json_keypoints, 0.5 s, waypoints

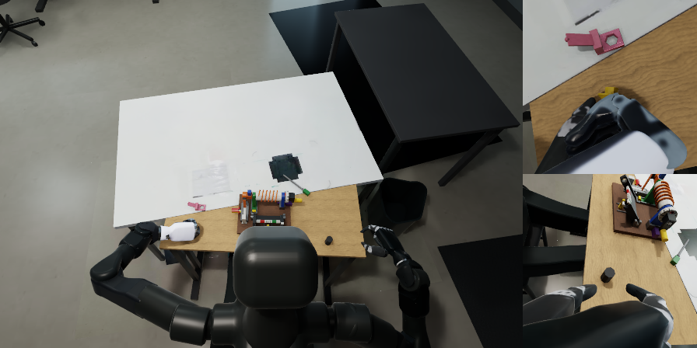R 297 -348 196, 24 70 -68, 96 -5 29, 32, tips -22 104 165, -24 156 181, -27 98 112, -47 103 114, -64 103 107. L 419 320 22, 52 -3 -86, -30 -94 -15, 40, tips 48 105 159, 50 168 163, 42 111 103, 62 113 95, 77 117 89. Camera -90 27 1272, 52 -1 -85, -1 -100 0
{"right": {"points": [267.7, -431.9, 277.4, 271.7, -347.0, 188.9, 321.3, -349.5, 203.9], "thumb": [-22.1, 103.7, 164.7], "index": [-24.2, 155.6, 181.0], "middle": [-27.1, 97.8, 112.2], "ring": [-46.5, 102.8, 113.6], "little": [-63.5, 102.9, 107.1]}, "left": {"points": [356.9, 323.8, 124.4, 409.8, 291.7, 17.2, 428.0, 348.1, 26.1], "thumb": [47.6, 104.9, 158.8], "index": [49.6, 168.1, 163.0], "middle": [42.0, 111.1, 102.6], "ring": [61.7, 113.1, 95.2], "little": [77.4, 117.3, 89.0]}}

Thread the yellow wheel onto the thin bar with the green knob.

{"right": {"points": [267.8, -432.0, 277.4, 270.1, -346.9, 188.4, 323.0, -349.6, 204.4], "thumb": [-22.2, 104.3, 164.4], "index": [-24.1, 155.1, 181.0], "middle": [-27.0, 97.9, 112.1]}, "left": {"points": [358.8, 323.3, 121.1, 411.4, 290.3, 14.0, 430.0, 347.8, 22.9], "thumb": [47.6, 105.4, 158.7], "index": [49.6, 167.4, 163.0]}}
